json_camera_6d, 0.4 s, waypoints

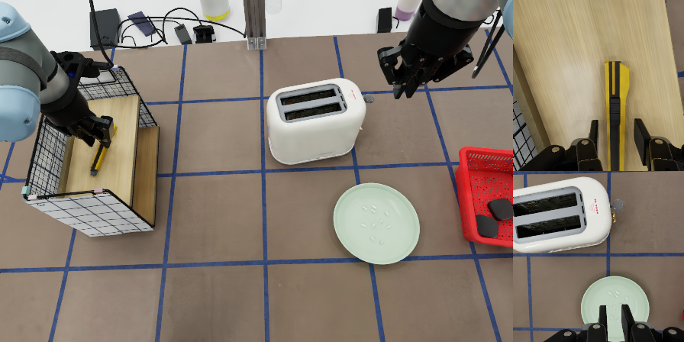R 242 -134 546, 3 40 92, 100 -4 -1, 17. L -349 -66 737, 5 43 90, 99 12 -11, 36. Camera 799, -6 -43 -90
{"right": {"position": [0.242, -0.134, 0.546], "rotation": [-0.034, -0.917, 0.397, 0.999, -0.042, -0.013], "gripper": 0.017}, "left": {"position": [-0.349, -0.066, 0.737], "rotation": [0.154, -0.896, 0.416, 0.987, 0.116, -0.114], "gripper": 0.036}}

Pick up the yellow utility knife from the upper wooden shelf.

{"right": {"position": [0.242, -0.134, 0.546], "rotation": [-0.034, -0.917, 0.397, 0.999, -0.042, -0.013], "gripper": 0.017}, "left": {"position": [-0.347, -0.058, 0.753], "rotation": [0.153, -0.896, 0.416, 0.987, 0.116, -0.114], "gripper": 0.036}}
